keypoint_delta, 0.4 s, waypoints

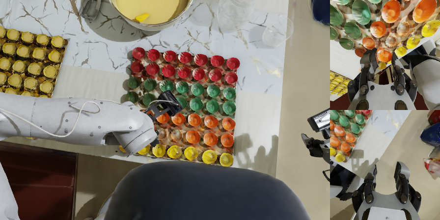R 402 828 104, -21 81 56, 90 -7 43, 52. L -43 905 117, 13 99 11, 61 0 -80, 37. Camera 980, 0 98 20, 100 0 0

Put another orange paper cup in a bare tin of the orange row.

R500500500496500498504499502 L530518498499500502505501496
